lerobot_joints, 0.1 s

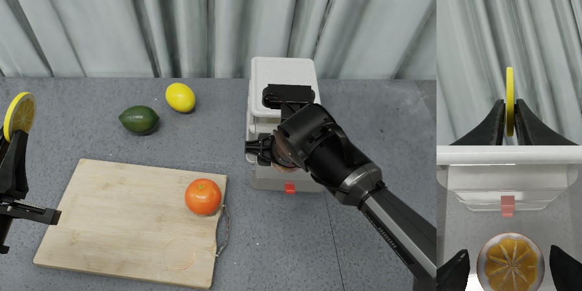R joints 31 105 -96 -18 61 40, 405 -107 124, 49 -6 -87, -4 -100 5, 60. L joints -1 40 -34 34 -29 -24, 247 233 348, 89 -21 39, -13 -96 -23, 5. Camera 2 4 653, 62 2 -78, 3 -100 0
{"right_j1.pos": 31.4, "right_j2.pos": 105.4, "right_j3.pos": -96.1, "right_j4.pos": -17.9, "right_j5.pos": 60.5, "right_j6.pos": 39.8, "right_grip.pos": 56, "left_j1.pos": -0.5, "left_j2.pos": 39.6, "left_j3.pos": -34.4, "left_j4.pos": 34.1, "left_j5.pos": -29.0, "left_j6.pos": -23.5, "left_grip.pos": 5}

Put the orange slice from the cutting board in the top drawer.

{"right_j1.pos": 31.8, "right_j2.pos": 104.2, "right_j3.pos": -100.0, "right_j4.pos": -18.4, "right_j5.pos": 64.2, "right_j6.pos": 39.0, "right_grip.pos": 56, "left_j1.pos": -0.5, "left_j2.pos": 39.6, "left_j3.pos": -34.4, "left_j4.pos": 34.1, "left_j5.pos": -29.0, "left_j6.pos": -23.5, "left_grip.pos": 1}
